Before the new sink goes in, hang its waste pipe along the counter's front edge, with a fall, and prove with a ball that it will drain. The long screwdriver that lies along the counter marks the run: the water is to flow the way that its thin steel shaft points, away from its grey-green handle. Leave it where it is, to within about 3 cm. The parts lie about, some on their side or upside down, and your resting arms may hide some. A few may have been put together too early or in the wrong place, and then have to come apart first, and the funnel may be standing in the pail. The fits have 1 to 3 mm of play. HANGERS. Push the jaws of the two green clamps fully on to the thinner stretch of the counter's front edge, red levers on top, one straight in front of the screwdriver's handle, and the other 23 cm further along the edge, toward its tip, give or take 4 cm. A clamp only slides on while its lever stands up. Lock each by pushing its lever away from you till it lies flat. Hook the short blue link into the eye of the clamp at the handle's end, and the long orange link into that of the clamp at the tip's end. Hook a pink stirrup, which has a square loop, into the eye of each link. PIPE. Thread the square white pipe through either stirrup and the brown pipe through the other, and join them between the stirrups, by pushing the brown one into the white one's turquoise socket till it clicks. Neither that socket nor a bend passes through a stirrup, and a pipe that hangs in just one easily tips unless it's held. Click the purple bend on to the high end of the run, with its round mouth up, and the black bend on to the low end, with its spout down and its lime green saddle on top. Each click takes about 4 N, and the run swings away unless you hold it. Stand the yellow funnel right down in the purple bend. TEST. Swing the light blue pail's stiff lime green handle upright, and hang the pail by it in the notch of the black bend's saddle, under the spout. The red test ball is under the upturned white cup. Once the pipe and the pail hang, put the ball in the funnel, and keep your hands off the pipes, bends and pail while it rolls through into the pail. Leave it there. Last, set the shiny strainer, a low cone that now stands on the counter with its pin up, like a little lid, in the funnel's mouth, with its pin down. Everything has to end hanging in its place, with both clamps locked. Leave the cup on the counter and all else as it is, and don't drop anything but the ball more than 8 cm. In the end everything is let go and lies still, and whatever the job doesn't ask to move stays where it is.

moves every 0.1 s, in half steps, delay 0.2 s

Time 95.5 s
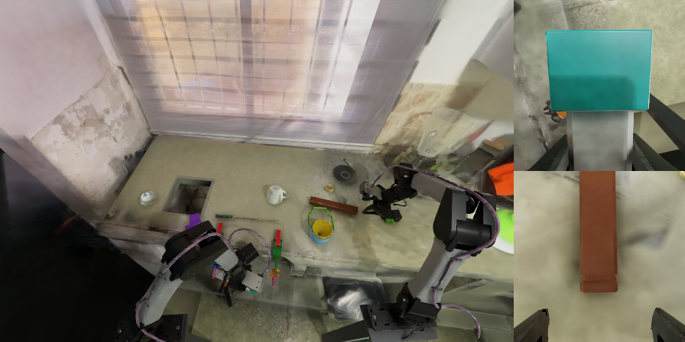C551 R611703372450585516530499595060 L485758308519598490466496406030

L507468509503502494490
L505470512503500494490
L503472510503500494490
L497478510
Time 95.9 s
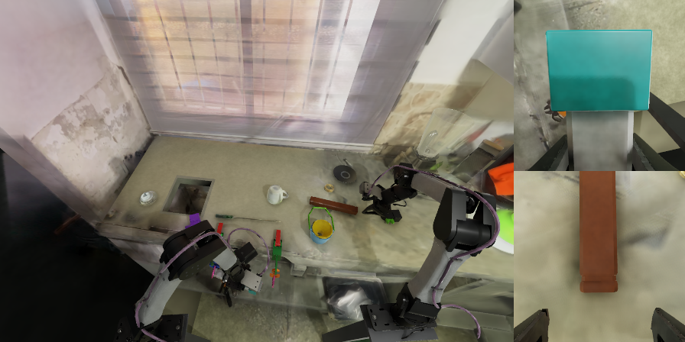C551 R611703372450585516530499595060 L484757309519598490465497406030

L497480510
L503480510501502494490
L509478509503502494490
L513478507503502494490
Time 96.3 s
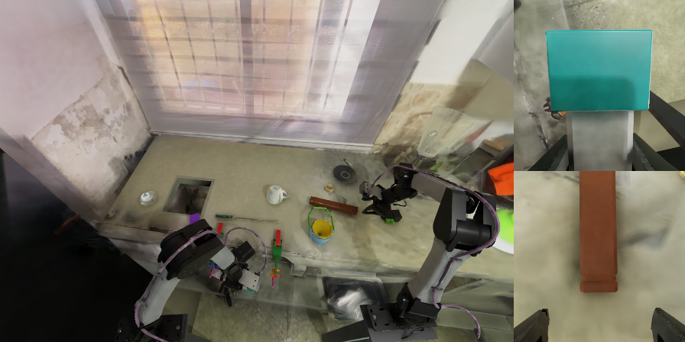C551 R611703372450585516530499595060 L482757309518598490466497406030

L513478507503502494490
L513478507503500494490
L512478505503500494490
L512480505
